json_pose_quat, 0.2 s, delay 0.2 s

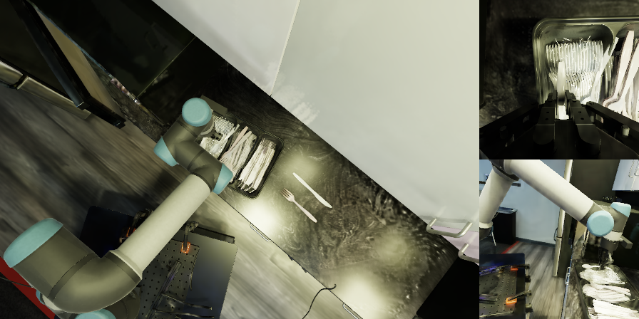R 639 -259 87, -1 0 -100, -41 -91 0, 11. Camera 431 -397 1207, 11 1 -99, 9 -100 0
{"arm": {"position": [0.639, -0.259, 0.087], "rotation": [0.001, -0.978, 0.208, 0.004], "gripper": 0.011}}

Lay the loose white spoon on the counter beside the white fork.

{"arm": {"position": [0.621, -0.281, 0.169], "rotation": [0.003, -0.961, 0.276, 0.002], "gripper": 0.000}}
